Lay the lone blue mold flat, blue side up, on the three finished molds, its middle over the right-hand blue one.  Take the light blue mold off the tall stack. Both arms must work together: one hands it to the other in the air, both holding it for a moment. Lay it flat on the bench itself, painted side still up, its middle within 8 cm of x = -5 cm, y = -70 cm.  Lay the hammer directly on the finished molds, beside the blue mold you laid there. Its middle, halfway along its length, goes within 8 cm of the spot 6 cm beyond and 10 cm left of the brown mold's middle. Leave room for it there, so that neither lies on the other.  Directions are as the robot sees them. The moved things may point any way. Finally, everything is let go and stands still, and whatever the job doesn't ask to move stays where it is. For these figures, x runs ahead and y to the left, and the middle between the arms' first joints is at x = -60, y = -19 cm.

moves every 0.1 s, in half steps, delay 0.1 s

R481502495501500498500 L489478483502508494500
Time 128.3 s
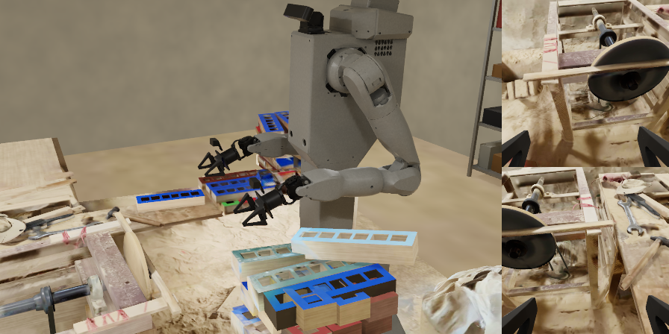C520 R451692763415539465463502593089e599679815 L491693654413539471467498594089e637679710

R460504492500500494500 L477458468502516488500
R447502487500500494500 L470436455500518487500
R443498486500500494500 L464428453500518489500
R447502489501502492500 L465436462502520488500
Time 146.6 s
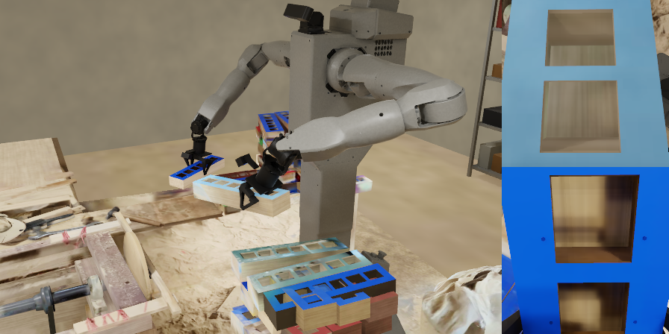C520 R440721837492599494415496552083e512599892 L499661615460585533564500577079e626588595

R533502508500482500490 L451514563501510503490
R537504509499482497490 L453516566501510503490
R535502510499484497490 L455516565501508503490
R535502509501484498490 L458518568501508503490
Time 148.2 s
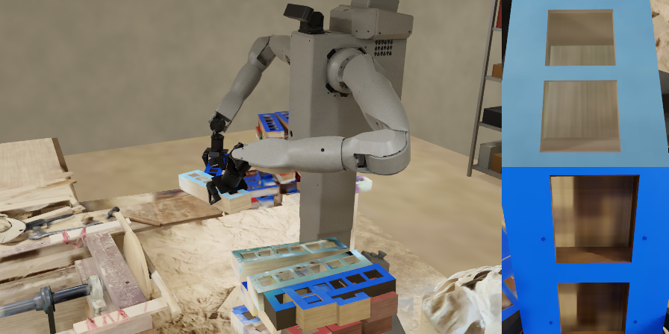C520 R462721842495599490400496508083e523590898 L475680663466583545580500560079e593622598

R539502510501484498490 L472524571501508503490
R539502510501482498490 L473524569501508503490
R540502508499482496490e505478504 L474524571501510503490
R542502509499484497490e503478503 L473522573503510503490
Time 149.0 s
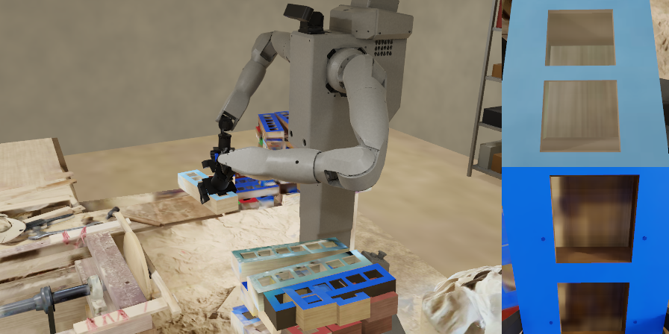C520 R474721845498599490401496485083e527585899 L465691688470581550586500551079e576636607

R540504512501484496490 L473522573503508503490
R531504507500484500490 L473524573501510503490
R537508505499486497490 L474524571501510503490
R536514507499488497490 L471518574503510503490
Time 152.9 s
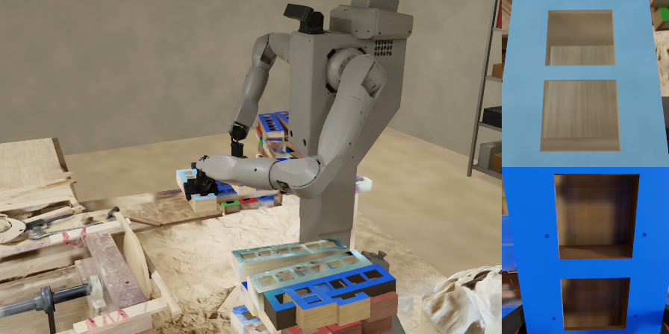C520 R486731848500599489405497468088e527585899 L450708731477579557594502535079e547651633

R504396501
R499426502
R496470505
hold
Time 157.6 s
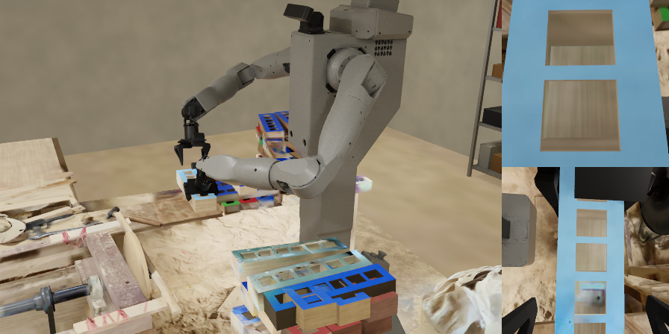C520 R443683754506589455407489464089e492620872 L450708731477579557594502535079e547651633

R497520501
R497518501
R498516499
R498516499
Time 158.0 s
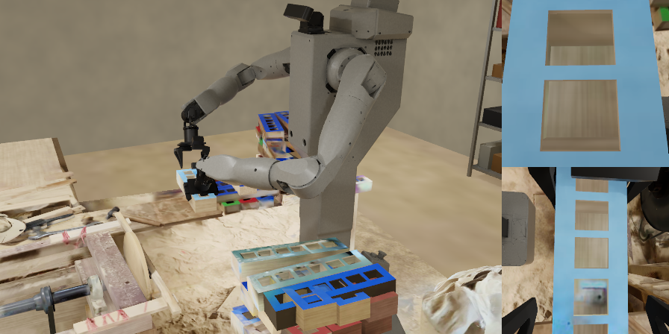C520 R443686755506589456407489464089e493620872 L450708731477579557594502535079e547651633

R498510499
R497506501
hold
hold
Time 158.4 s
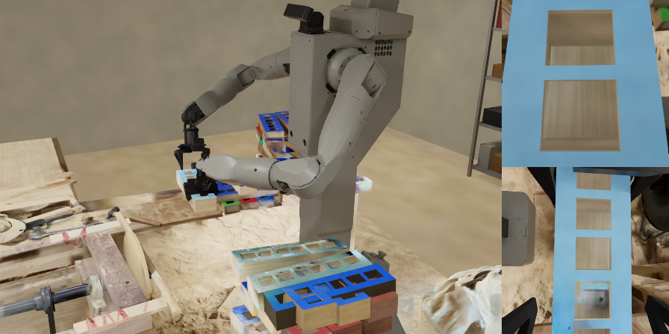C520 R443688755506589456407489464089e493621872 L450708731477579557594502535079e547651633

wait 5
R498506493501502504500
R498510487500504506500
R505510487
R507512492
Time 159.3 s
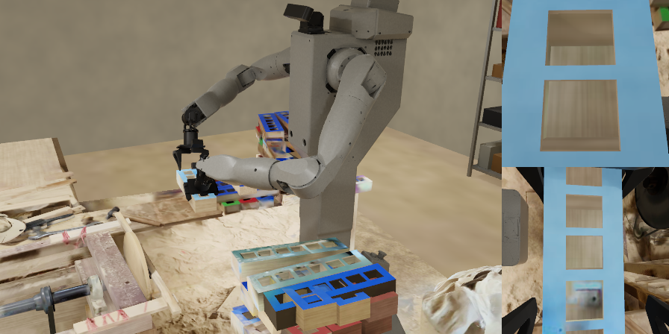C520 R441689754502589455407486466089e493622871 L450708731477579557594502535079e547651633

R503512497
R500514500
R503516499
R502516501
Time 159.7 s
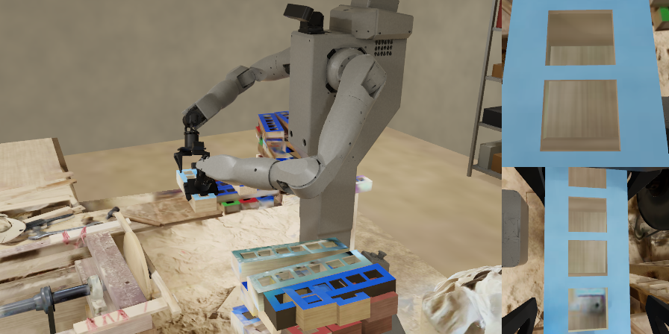C520 R442691753502589455407486466089e493623871 L450708731477579557594502535079e547651633

R503510499
R501504498
hold
hold
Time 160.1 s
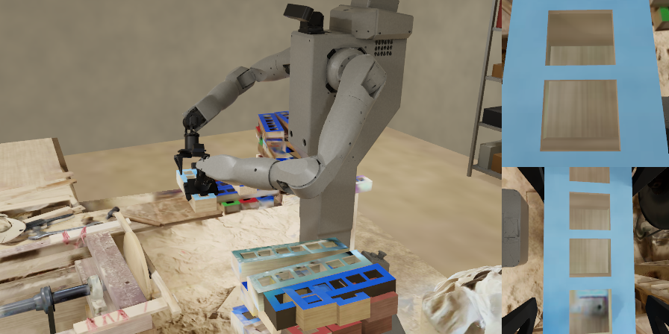C520 R442693753503589455407486466089e493624871 L450708731477579557594502535079e547651633

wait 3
R502506501
R506512502
R503518503
R501520503
R494516498
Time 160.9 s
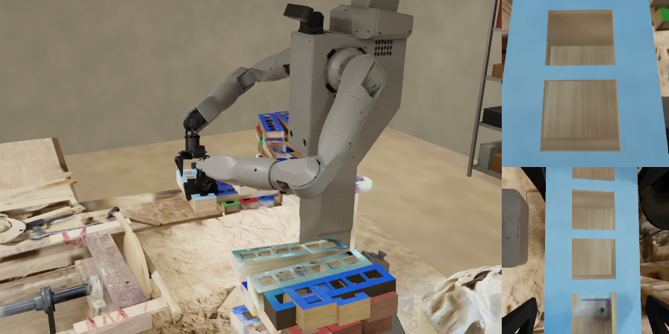C520 R442695753503589455407486466089e493624870 L450708731477579557594502535079e547651633

R491512495
R493514495
R496520499501500496500
R499524502503500492500
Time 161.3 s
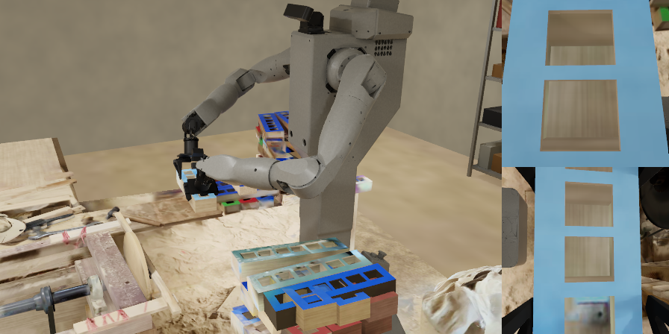C520 R441698753503589455407486466089e492626869 L450708731477579557594502535079e547651633

R502522501504500489500
R503518499503500491500
R501514498503500492500
R500514500503500491500
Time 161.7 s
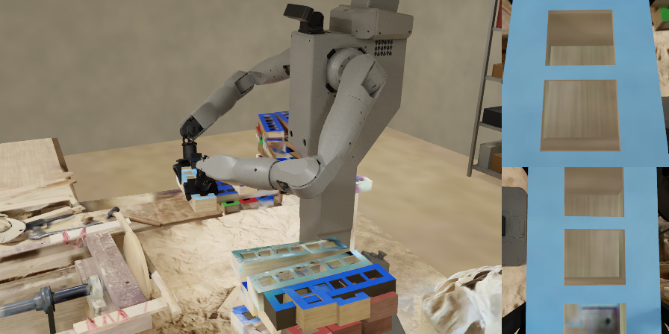C520 R442703753508590458406493466089e492628866 L450708731477579557594502535079e547652633

R500514500503500491500
R499508497
R501502496
R502502501
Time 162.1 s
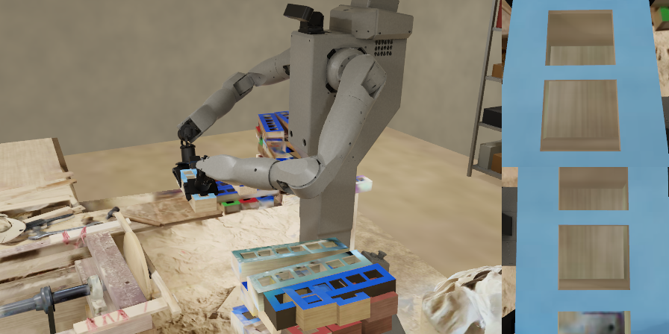C520 R441705753511591459406496466089e491629865 L450708731477579557594502535079e547652633

R502502501501500498474
R502500501501500498474
R500500500501500498484
R500500500501500498484
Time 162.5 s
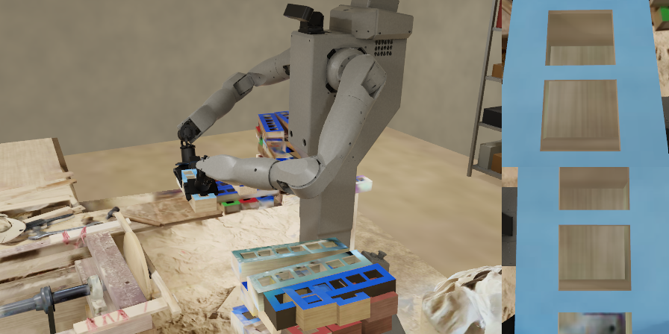C520 R441705753512591459406497466080e491629865 L450708731477579557594502535079e547652633

R500500500501500498484
R500498500
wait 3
L499500502500502500514
L499500502500502500512
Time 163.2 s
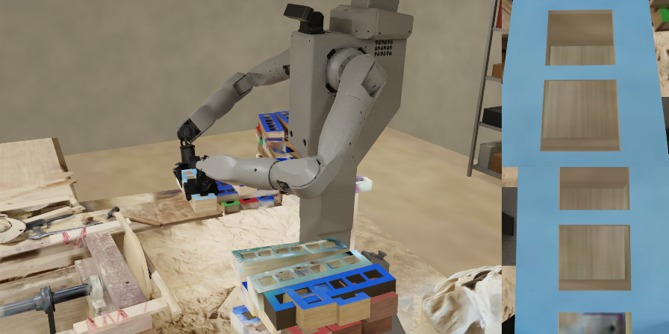C520 R441705753512591460406497465080e491629865 L450708731477578558594502535080e547651633

L499500502500500500510
L500506494
R496492494 L503508492
R498494495 L502508494
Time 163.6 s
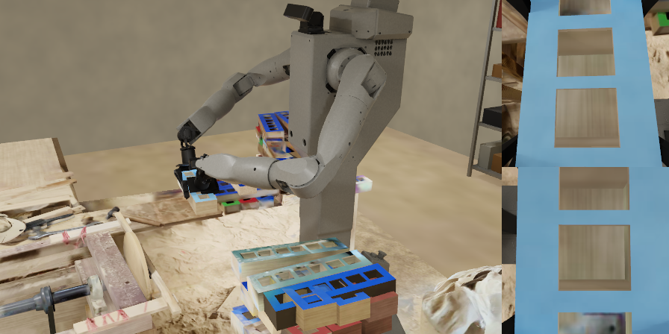C520 R442707755513591461406499466080e491629865 L449706732477578559594502534089e546651633

R501496496 L501506496
L506484483
L512462468
L516446455
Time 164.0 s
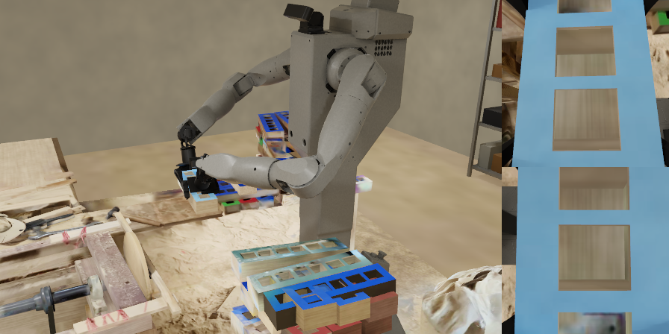C520 R442706754514591461406499465080e491629865 L451704731478578559594502533089e547650631

L512440445
L508452456
R492504523498504499490 L512452460
R486510544496508499490 L515446459
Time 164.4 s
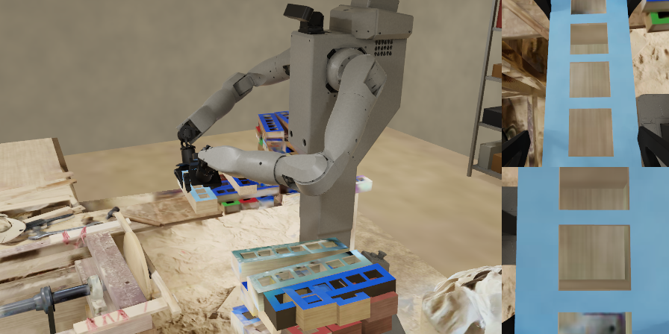C520 R442706753514590459406498466080e491629866 L452694721476578558594503535089e551645623

R485514552498508499490 L516452468
R486520561503510499490 L512452462
R487518559501510498490 L512446455
R489512547498508499490 L512452462
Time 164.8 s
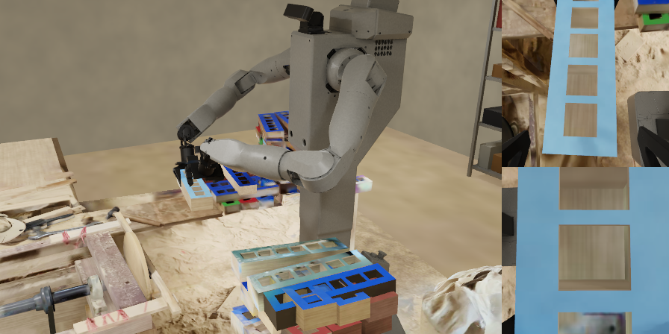C520 R439708763511590457404498471080e494626870 L456684716477578558594502534089e554640618

R490514550498508499490 L510450461
R488516557498508499490 L513446458
R487516553499508497490 L513452464e514460467
R484516560499510497490 L506474479e506470479
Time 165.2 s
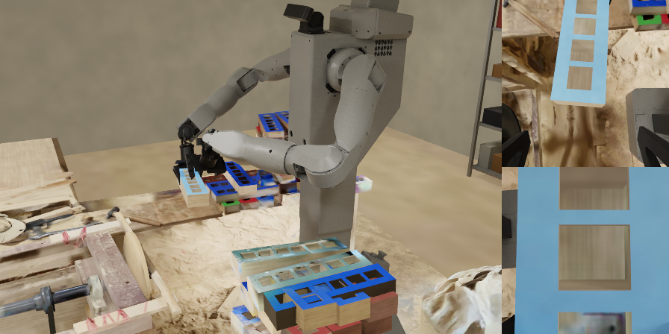C520 R437710772510588454403498475080e498624874 L459674709478578559594501534089e557635613

R482518566498512499490 L496488488
R482520574498512499490 L499500497
R483522581499512497490 L503504503
R481520580499512497490 L501502503
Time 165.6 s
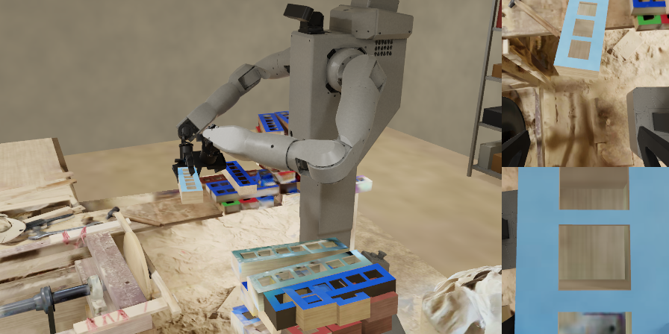C520 R434712783507587451402498483080e501621879 L458673707477578558594502535089e558631610

R479520580499512497490e524492522
R480520578498512499490e525494520 Le496486494
R485522576497512497490 Le494484494
R493528578498512495490
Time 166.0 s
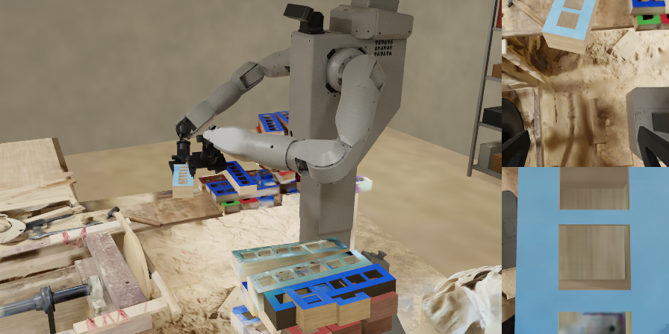C520 R428714796502585448400497491080e505619882 L459675708479578558594500534089e557631610

R490526579498512495490 L493492495
R482520579498512499490
R479518580498512499490 L504504501
R479518580499512497490 L504504501
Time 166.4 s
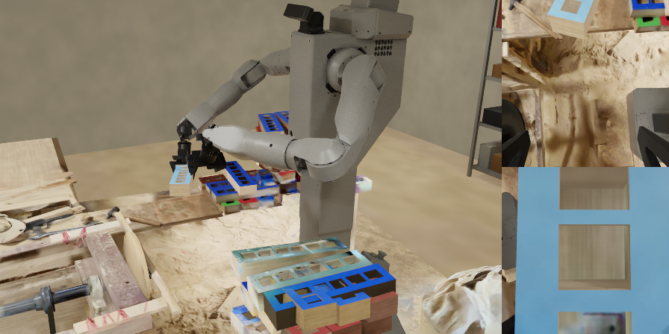C520 R426718810500584446400499498080e507617884 L458673708477578558594502534089e557630610

R483518577497512497490 Le496484494
R483518577497512497490 Le495482492
R482518579496512499490 L497496497
R485520577499512497490 L497496497
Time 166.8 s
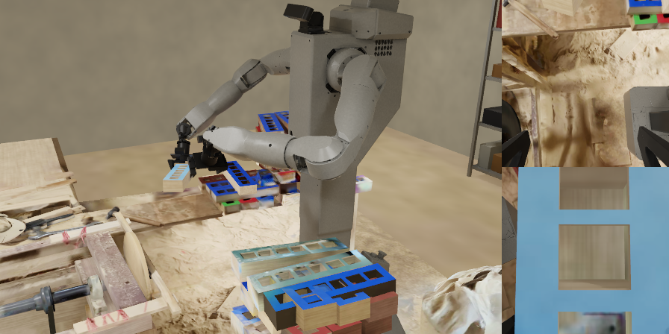C520 R422721823497582443400500506080e509617885 L458673708477578558594502534089e556628609

R485520577499512497490 L502504501
R484528573499510497490 L502504501
R484536569496510499490
R488550555496510499490
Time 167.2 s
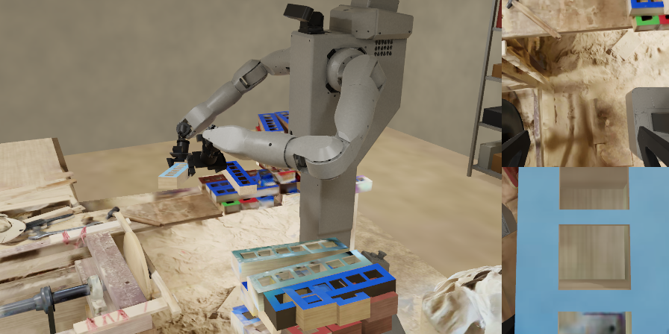C520 R417725837492581442401500514080e509619884 L458673708477578558594502534089e556628609

R496564541497506497490e501554475 Le494484494
R502574524e499564468 Le494482494
R505582510499502497490 L499496497
R511580504 L496494499
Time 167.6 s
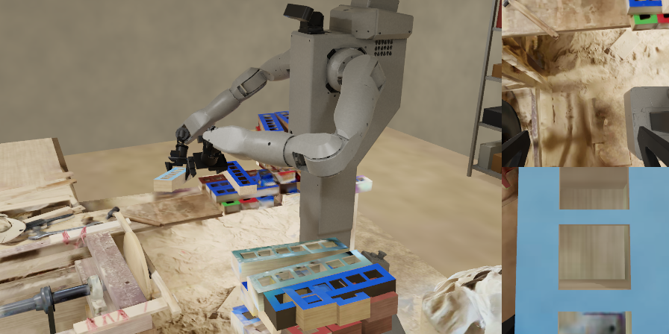C520 R415737844490580441402500517080e508628879 L458673708477578558594502534089e556626608

R511566500 L504504501
R505548498 L504504501
R501526503 L504504501
R500520506
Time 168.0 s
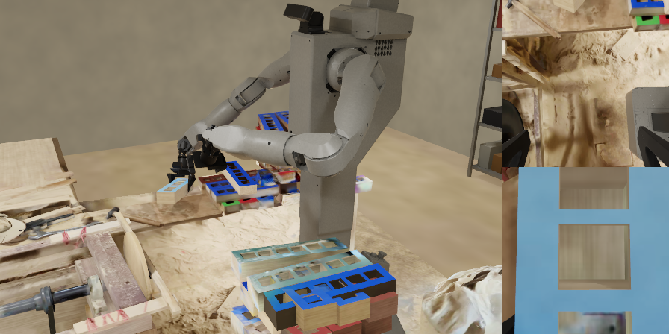C520 R417747842492580440401502517080e507636873 L458673708477578558594502534089e555626608

R501522509 Le494484494
R502524507 Le494482494
R505522504 L499496497
R504520501 L496496499
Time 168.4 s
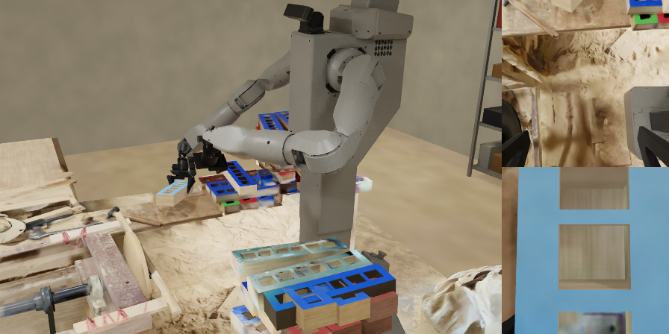C520 R416751843491580441402501517080e506639871 L458673708477578558594502534089e555624608

R504518501 L502504501
R504518501 L504504501
R505516504 L504504501
R504510508
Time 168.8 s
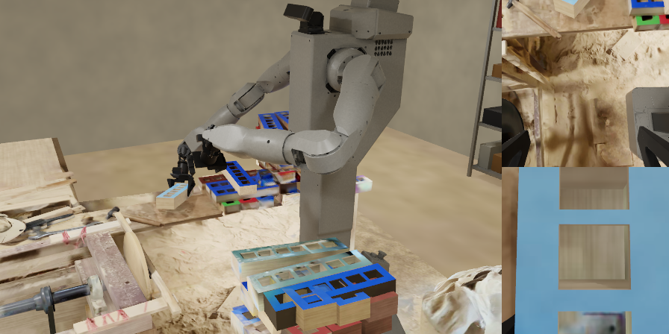C520 R416753842491580440401502517080e505641868 L458673708477578558594502534089e555624607

R504506508 Le495488496
R504506508 Le495490496
R504506508
R505506508
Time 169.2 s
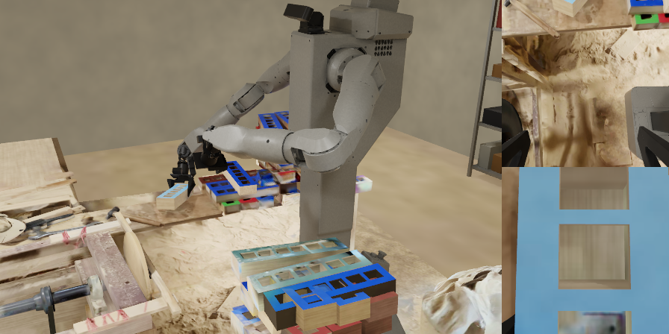C520 R416753842492580440401502516080e505641868 L458673708477578558594502534089e554622607

R504504508
R504504508 L502504501
R502504505
R501504503
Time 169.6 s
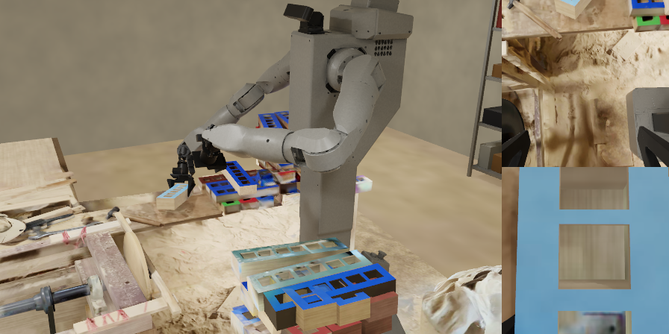C520 R416753842492580440401502516080e505642868 L458673708477578558594502534089e554622607

R501502503
R501502504
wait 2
R499500502502502501514
R499500502502502501511
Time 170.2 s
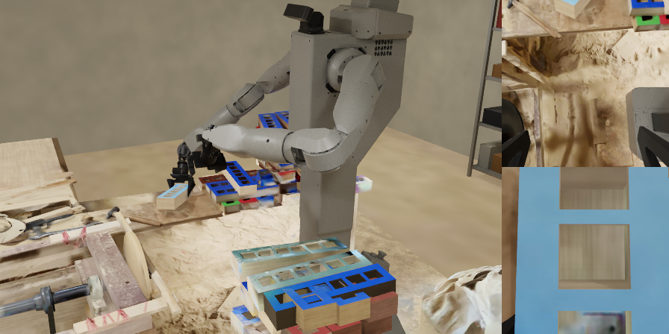C520 R416753842491580440401502517080e505642868 L458673708477578558594502534089e554622607

R499500502500500500509
R506498496
R503500492
R503500492
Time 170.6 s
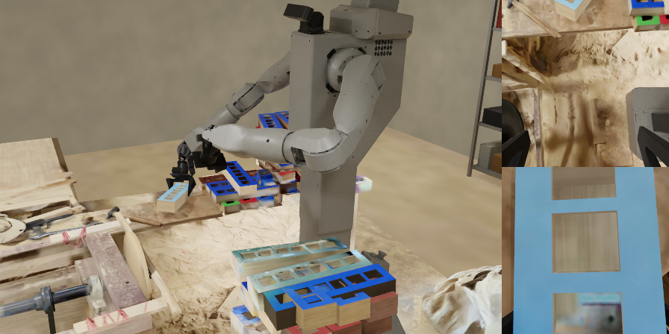C520 R415754844490580441402501518088e505641869 L458673708477578558594502534089e554622607

R501498496
R501470496
R501440496
R499404504
R495426519
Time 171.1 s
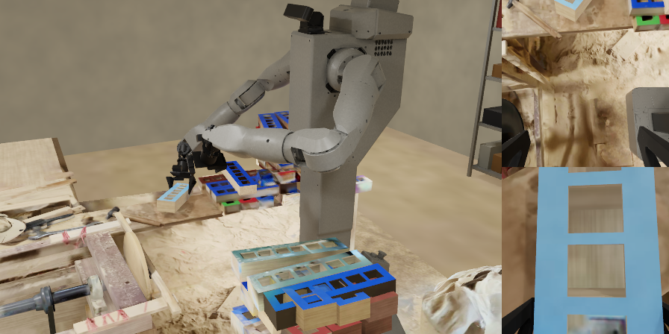C520 R417745840492579440401503516088e506635873 L458673708477578558594502534089e554622607

R494414521
R501450509
R508476495
R503500503
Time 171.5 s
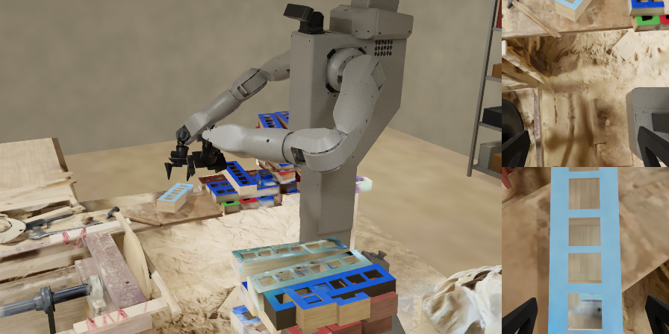C520 R414732843490580440401500517088e508626881 L458673708477578558594502534089e554622607

R506506500
R504504499
hold
hold
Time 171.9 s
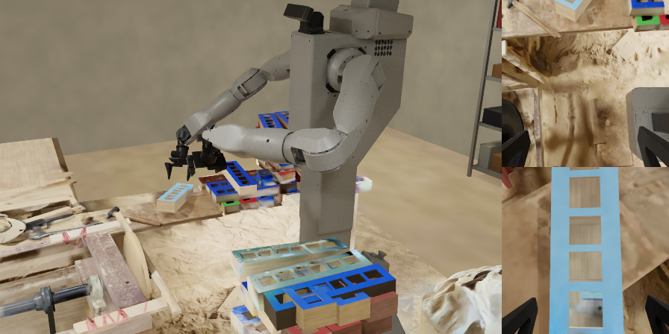C520 R415733843491580441401501517088e508626881 L458673708477578558594502534089e554622607

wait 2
R483492481510514495500
R469482463519526490500
R463472444521528489492
R455466441521528490492
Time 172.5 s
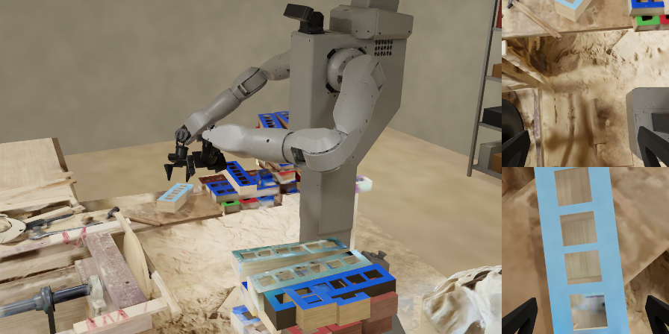C520 R413733839489587452405506532086e507625880 L458673708477578558594502534089e554622607

R453466447521528490491
R458470446521528490500
R457472442521528490493
R456470439521528490495
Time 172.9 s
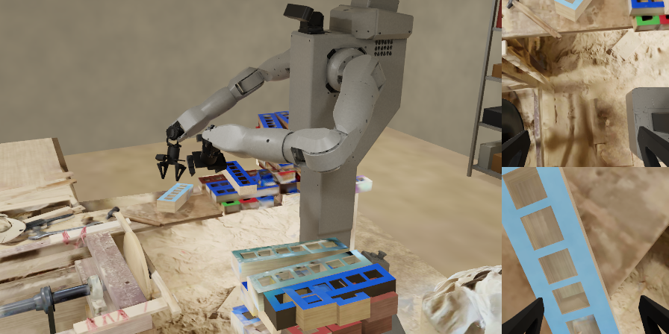C520 R405728831488595470415506553076e503626877 L458673708477578558594502534089e554622607

R455472437518530492492
R453474436517532494495
R456484435513534498492
R458492434510536502495
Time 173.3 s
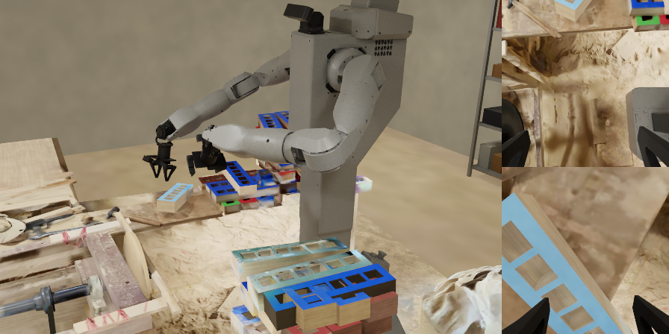C520 R396723820487598486430501572066e497631869 L458673708477578558594502534089e554622607

R463502438506538506495
R460506451508544507500e448476466
R438492454506550517500e461498460
R434488442503550522500e472520454
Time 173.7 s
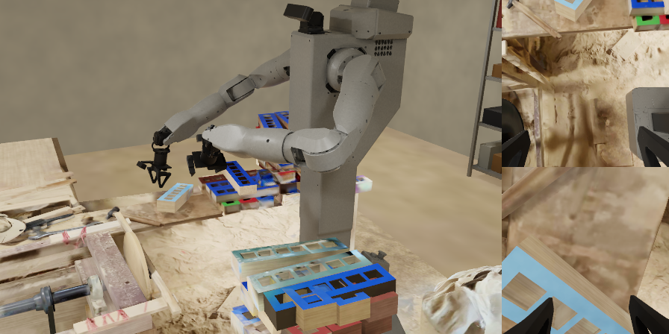C520 R392726813481598493448496585062e491633863 L458673708477578558594502534089e554622607

R449504437497546525500e487536455
R465524438496544524500e497546456
R481538448494538521494
R486538457495534519494
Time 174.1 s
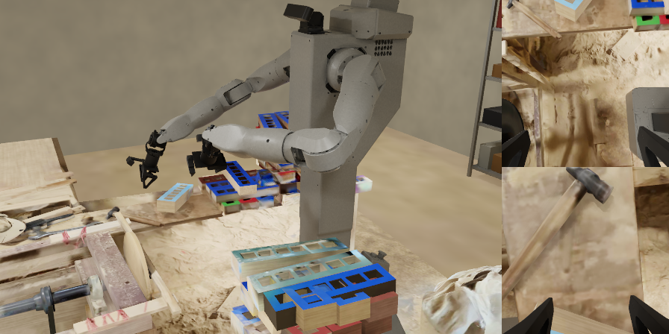C520 R382727802463593500477491597059e489638855 L458673708477578558594502534089e554622607

R482530462495532519495
R475524463496534522500
R474522461496534522500
R476524455494532521500
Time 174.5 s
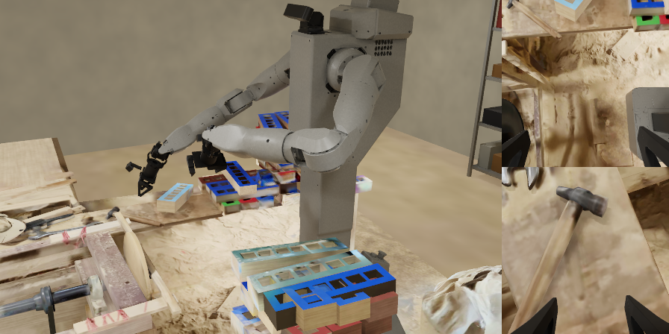C520 R377731797449586509502491600055e490647847 L458673708477578558594502534089e554622607

R478524456494528521500
R483524466496526518500
R488520474497522514500
R491508484499512508500
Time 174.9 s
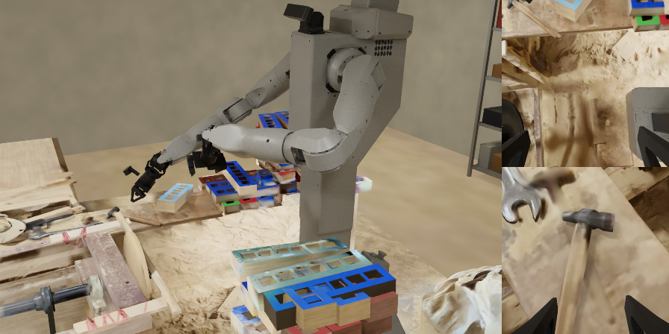C520 R373735789441580515521496598055e490653837 L458673708477578558594502534089e554622607

R490504486500508506494
R486502497500512506494
R487504495499512508500
R490504488499510508500
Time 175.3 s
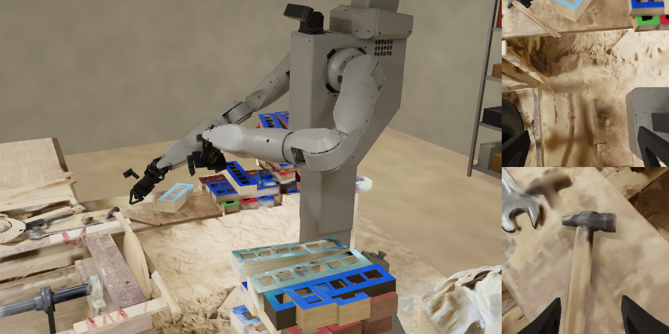C520 R372737789440577520528497596049e490655832 L458673708477578558594502534089e554622607

R491504484499510508500
R490504486499512508500
R490502492498508506500
R491498495
